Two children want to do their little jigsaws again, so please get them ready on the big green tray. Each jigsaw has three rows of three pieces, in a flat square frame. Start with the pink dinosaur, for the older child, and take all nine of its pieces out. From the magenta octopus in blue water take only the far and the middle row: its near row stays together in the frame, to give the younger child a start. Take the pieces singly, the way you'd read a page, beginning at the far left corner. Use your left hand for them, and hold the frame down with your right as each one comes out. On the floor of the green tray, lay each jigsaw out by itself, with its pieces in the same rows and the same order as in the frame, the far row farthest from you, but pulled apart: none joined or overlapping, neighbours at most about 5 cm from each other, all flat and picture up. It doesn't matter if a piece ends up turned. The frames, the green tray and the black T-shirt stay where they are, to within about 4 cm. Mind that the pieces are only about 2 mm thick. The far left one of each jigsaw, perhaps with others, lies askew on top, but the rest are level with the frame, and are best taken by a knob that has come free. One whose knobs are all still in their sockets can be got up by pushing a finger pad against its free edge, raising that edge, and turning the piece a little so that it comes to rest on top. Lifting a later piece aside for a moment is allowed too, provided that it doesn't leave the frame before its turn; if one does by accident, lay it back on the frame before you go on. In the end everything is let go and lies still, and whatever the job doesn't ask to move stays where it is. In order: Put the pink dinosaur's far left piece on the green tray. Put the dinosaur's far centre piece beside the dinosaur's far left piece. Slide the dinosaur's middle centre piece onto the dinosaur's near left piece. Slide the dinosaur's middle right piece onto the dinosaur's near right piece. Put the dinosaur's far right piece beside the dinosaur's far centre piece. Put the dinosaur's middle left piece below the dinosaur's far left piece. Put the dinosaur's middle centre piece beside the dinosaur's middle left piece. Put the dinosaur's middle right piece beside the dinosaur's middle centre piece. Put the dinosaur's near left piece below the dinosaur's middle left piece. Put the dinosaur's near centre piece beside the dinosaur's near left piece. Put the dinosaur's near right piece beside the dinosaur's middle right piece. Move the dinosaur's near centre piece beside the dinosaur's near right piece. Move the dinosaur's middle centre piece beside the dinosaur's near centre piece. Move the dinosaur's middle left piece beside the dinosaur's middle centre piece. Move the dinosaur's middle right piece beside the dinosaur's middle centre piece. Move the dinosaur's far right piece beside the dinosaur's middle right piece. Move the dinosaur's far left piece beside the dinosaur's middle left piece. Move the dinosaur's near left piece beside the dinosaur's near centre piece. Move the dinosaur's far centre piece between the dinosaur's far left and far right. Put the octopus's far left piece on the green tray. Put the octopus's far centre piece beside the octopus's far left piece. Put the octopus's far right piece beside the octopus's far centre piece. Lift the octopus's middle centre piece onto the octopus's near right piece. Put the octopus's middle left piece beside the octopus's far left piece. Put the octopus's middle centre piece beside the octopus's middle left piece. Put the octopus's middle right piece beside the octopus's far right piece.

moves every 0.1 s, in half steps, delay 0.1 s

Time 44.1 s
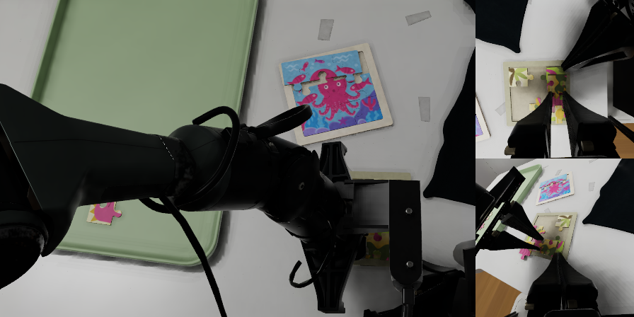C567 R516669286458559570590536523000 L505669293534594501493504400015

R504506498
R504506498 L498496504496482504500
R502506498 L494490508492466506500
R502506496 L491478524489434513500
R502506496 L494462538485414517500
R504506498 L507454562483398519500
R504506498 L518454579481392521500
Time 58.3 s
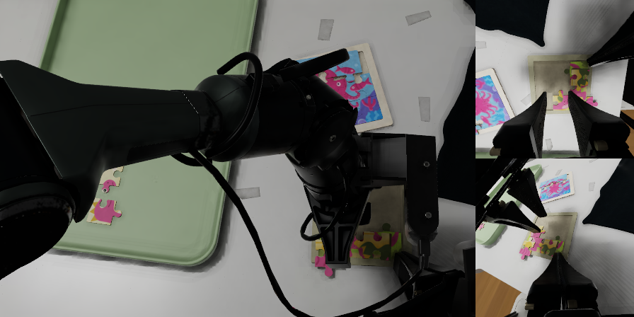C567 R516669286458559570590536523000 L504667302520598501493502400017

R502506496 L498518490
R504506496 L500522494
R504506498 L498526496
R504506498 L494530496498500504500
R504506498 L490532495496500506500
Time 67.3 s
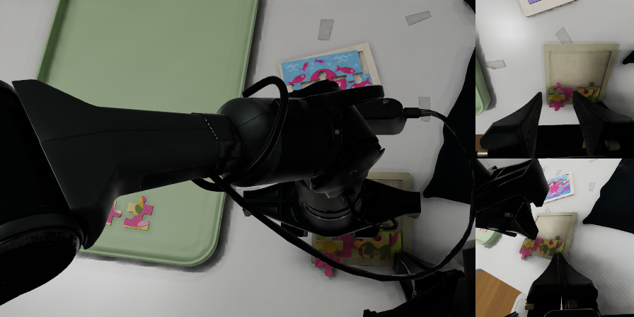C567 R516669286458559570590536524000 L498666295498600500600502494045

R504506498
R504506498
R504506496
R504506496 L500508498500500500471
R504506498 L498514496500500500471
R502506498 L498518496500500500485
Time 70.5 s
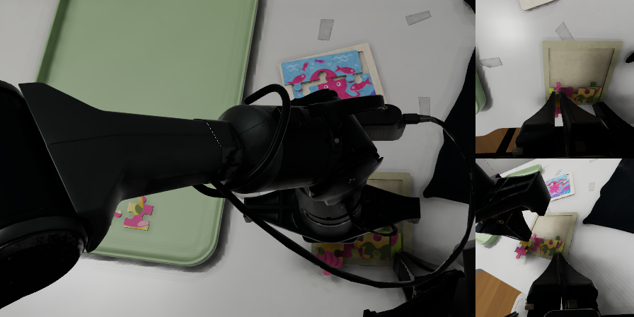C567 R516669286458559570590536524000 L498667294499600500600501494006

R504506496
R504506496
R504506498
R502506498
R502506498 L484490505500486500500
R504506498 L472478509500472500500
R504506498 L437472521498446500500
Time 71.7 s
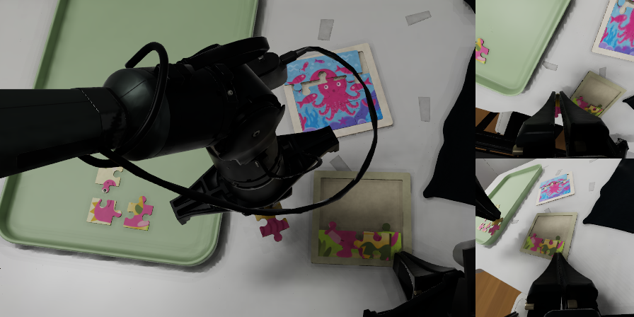C567 R516669286458559570590536524000 L475658302498600500586502551006

R504506498 L358516547500412500500
R504506498 L360522547500414500500
R502506498 L376536542502414500500
R502506498 L392546535502414498500
R502506498 L427550522502424498500
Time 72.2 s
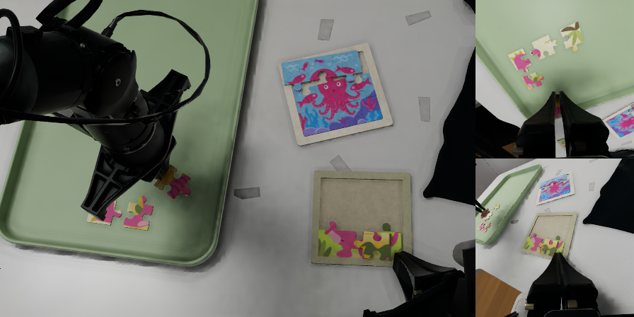C567 R516669286458559570590536524000 L448662313498600500541501591006

R504506498 L452552510498432500500
R504506496 L474546501498452500500
R504506496 L484538497498468500500
R504506498 L490528493498484500500
R504506498 L492520490496492500500
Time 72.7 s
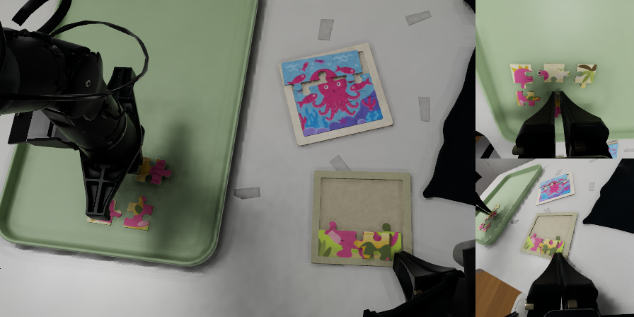C567 R516669286458559570590536524000 L444668315499600501511500599006

R504506498 L492516490496494500500
R504506498 L492514490
R502506498 L492514490
R502506498 L494512490
R502506498 L496510492
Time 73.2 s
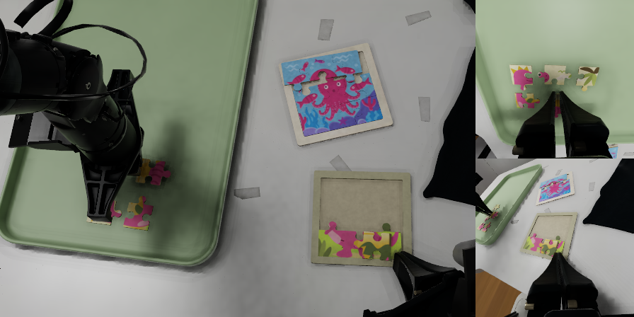C567 R516669286458559570590536524000 L443669315499600500511500599006

R504506496 L498506494
R504506496 L498504498
R504506498
R504506498
R504506498
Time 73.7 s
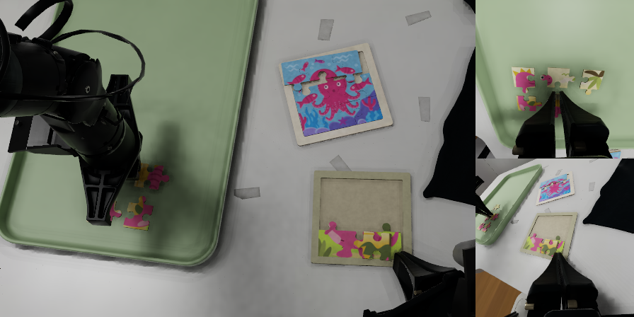C567 R516669286458559570590536524000 L443670314499600499509501600006

R504506498
R504506498 L500500498500500500514
R504506498 L500500500500500500509
R504506496
R502506496
R502506498
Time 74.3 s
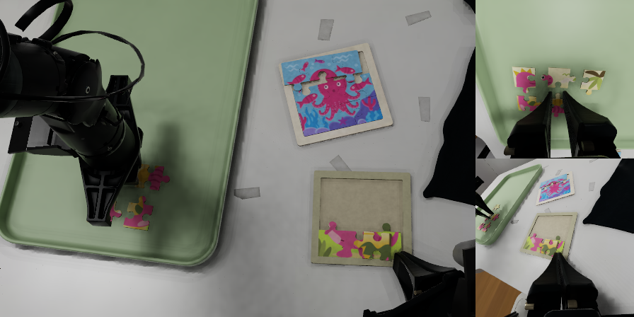C567 R516669286458559570590536524000 L443670314499600499509501600015

R504506498
R504506498
R504506498 L504490500504518500500
R504506498 L506480500506536502500
R504506498 L518466497512566501500
R504506498 L534456494518590501500
R502506496 L554456489520606501500
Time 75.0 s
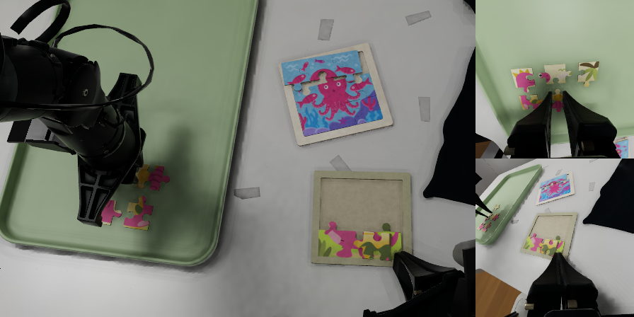C567 R516669286458559570590536524000 L445667313500600503535497594015

R502506496 L569458487520610501500
R504506498 L581466486522610501500
R504506498 L585470484522610499500
R504506498 L587476482524610499500
R504506498 L589480482524610499500
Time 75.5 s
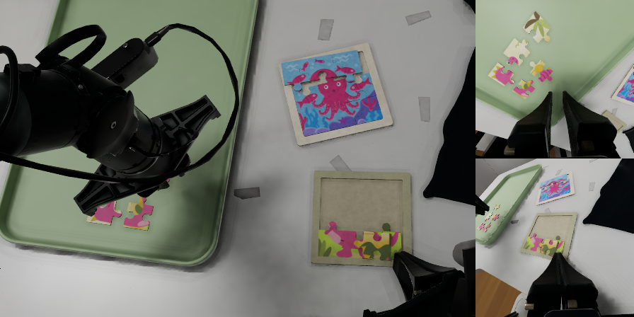C567 R516669286458559570590536524000 L459661309507599514590488542015

R504506498 L591484481522608499500
R504506498 L593486481522608499500
R502506496 L595488483522608497500
R502506496 L597490483524608497500
R502506498 L599494481524608497500
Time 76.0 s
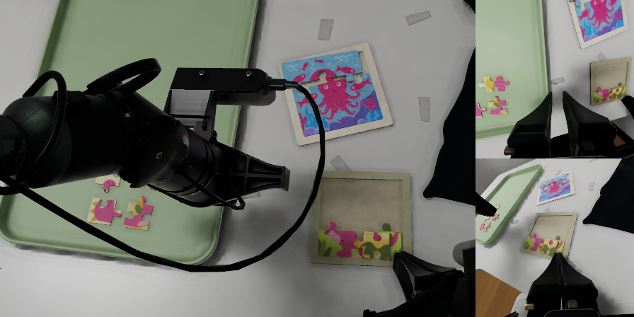C567 R516669286458559570590536524000 L475660305519597515594486468015

R504506498 L599496481522608497500
R504506498 L597500479520608499500
R504506498 L597502477518608501500
R504506498 L593506469516610503500
R504506498 L588510464512610505500
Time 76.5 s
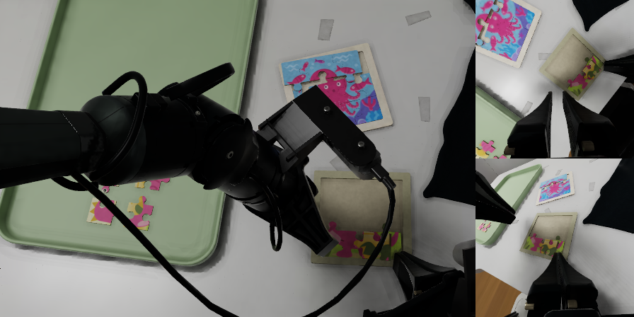C567 R516669286458559570590536524000 L494662301529595508546494411015

R504506498 L572514462510598503500
R504506496 L560516465508586504500
R502506496 L541516470508560498500
R502506498 L529512477506540494500
R504506498 L517508483505520490500
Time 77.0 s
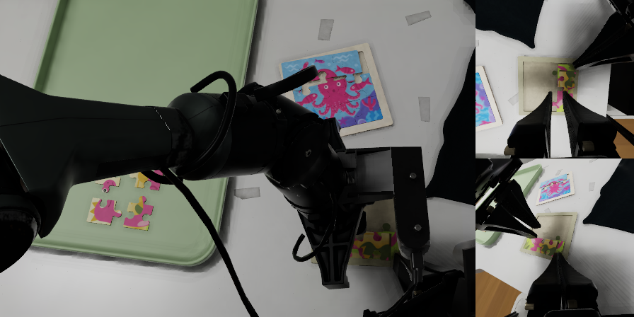C567 R516669286458559570590536524000 L505666296529596497494499400015

R504506498 L511506487507510488500
R504506498 L508504492506504492500
R504506498 L508498496504504494500
R504506498 L508494498
R504506496 L506494498
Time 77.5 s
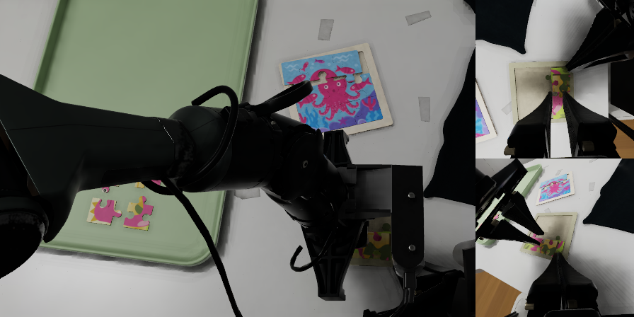C567 R516669286458559570590536524000 L506667295533594498491501400015

R502506496 L504494498
R502506498 L504494498
R504506498 L504494500
R504506498 L502494500
R504506498 L502496500
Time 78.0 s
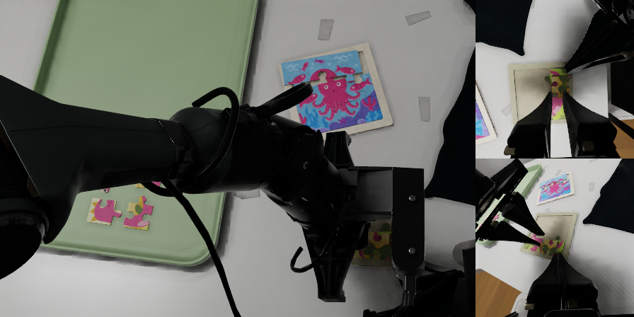C567 R516669286458559569590536524000 L506667294534594498490501401015

R504506498
R504506498
R504506498
R502506496
R502506496 L498504496
R504506498 L494510494
R504506498 L494512492
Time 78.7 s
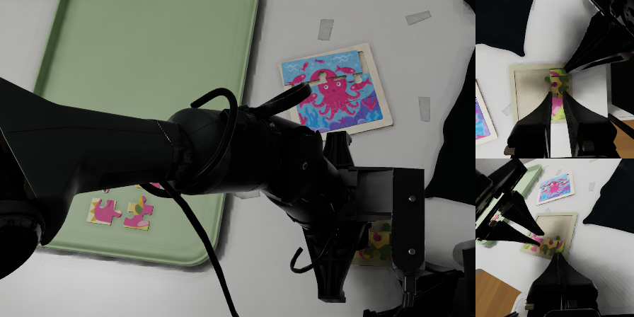C567 R516669286458559569590536524000 L506667294534594498490502401015

R504506498 L496512494
R504506498 L498514496
R504506498 L498518498
R504506498 L496524496498500504500
R502506496 L492528494496500506500
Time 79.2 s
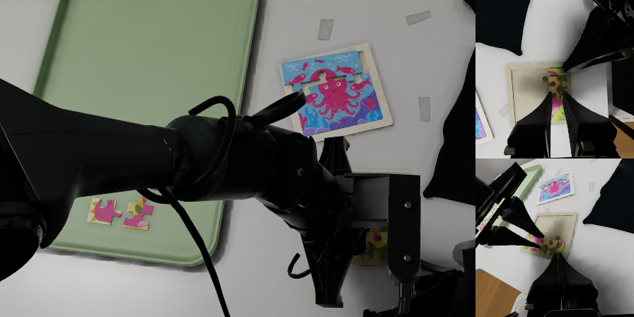C567 R516669286458559569590536524000 L506669293535594499490503401015

R504506496 L492524494496500506500
R504506498 L494518496
R504506498 L496512496498500504491
R504506498 L496512496498500504491
R502506498 L494512498
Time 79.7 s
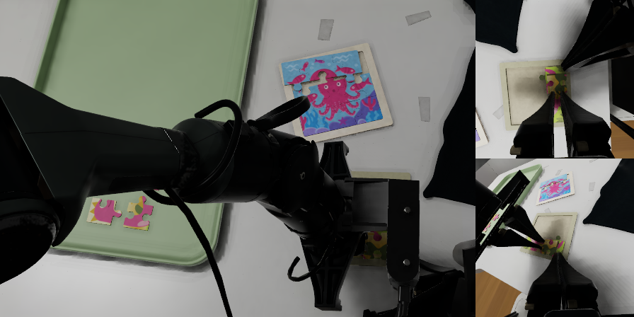C567 R516669286458559569590536524000 L505670293534594498490502401006

R502506498 L494512498
R504506498 L496512498
R504506496 L496510498
R504506496 L500498500500500500506
R504506498 L504486504
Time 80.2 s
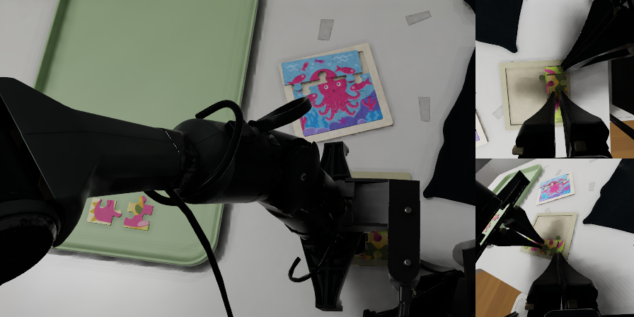C567 R516669286458559569590536524000 L505670293534594498490502401006

R504506498 L502478502
R504506498 L502468502
R504506498 L504470502
R502506498 L508472502
R502506498 L510476503
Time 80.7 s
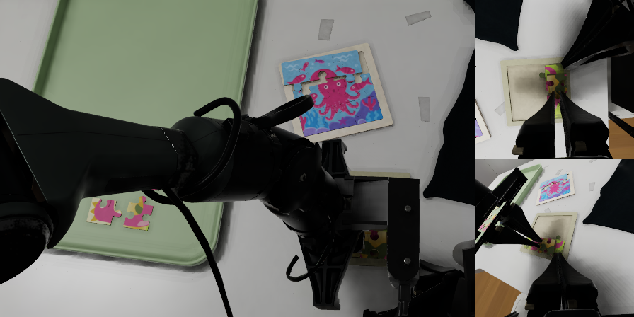C567 R516669286458559569590536524000 L504669293532595498490501401006

R504506498 L510478503502500494500
R504506496 L510478503502500494500
R504506496 L510478503502500494500
R504506498 L508484502
R504506498 L504490500
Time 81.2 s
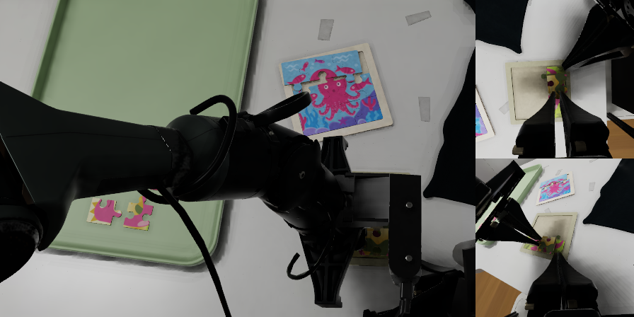C567 R516669286458559569590536524000 L505667293534594499490502401006

R502506498 L502494500
R502506498
R504506498
R504506498
R504506498
R504506496 L486490509500486500500
R504506496 L473478515500474500500
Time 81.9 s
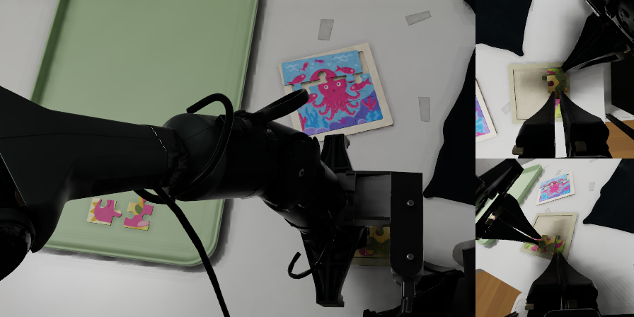C567 R516669286458559569590536524000 L506666293535594499491502400006

R504506498 L437472531500450502500
R502506498 L408474543500432502500
R502506498 L381480558500420502500
R504506498 L367484571502418502500
R504506498 L360492575502418500500
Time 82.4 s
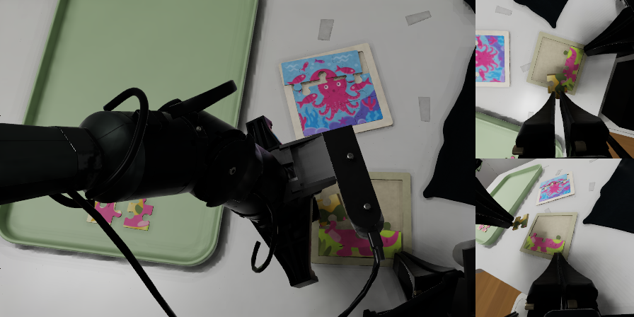C567 R516669286458559569590536524000 L487659301531594513535501406006

R504506498 L358500575502418500500
R504506498 L357512573502418500500
R504506498 L357520573502418500500
R504506496 L373532564504420500500
R502506496 L393540553504424500500
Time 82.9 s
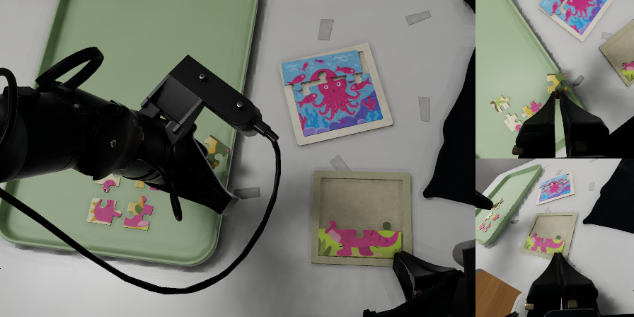C567 R516669286458559569590536524000 L458661316517594528582502444006

R504506498 L434534533502448500500
R504506498 L461534516500460500500
R504506498 L482528505500474500500
R504506498 L482532503498470498500
R504506498 L490530498500478498500
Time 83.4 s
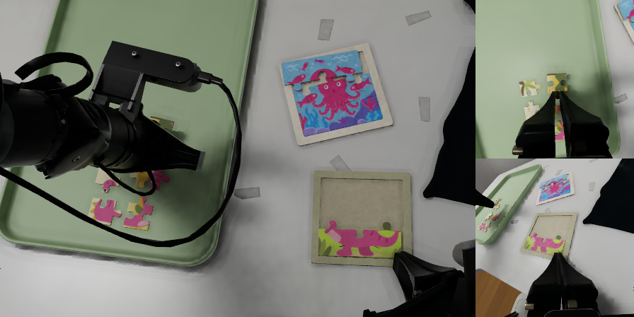C567 R516669286458559569590536524000 L448665322505594535596505472006

R504506498 L494530494498482498500
R502506498 L498530492498488498500
R502506496 L503526488496494498500
R502506496 L505520484496496498500
R504506498 L505516482
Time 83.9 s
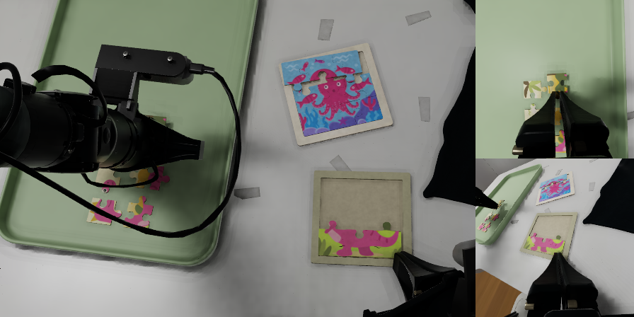C567 R516669286458559569590536524000 L447668323502593537598505482006

R504506498 L503516482494502498500
R504506498 L501514482494504500500
R504506498 L501514482494504500500
R504506498 L501512486
R504506498 L502508492
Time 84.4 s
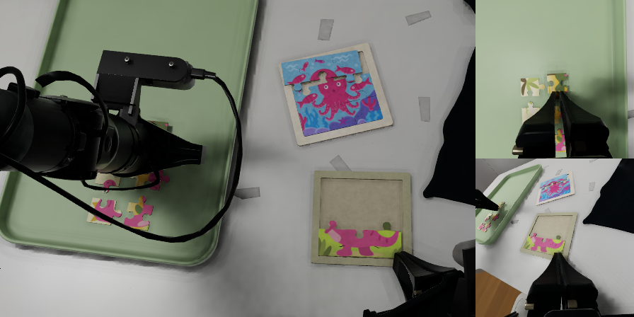C567 R516669286458559569590536524000 L447669321502594535598504482006

R504506498 L502504496
R504506496
R502506498
R502506498
R504506498
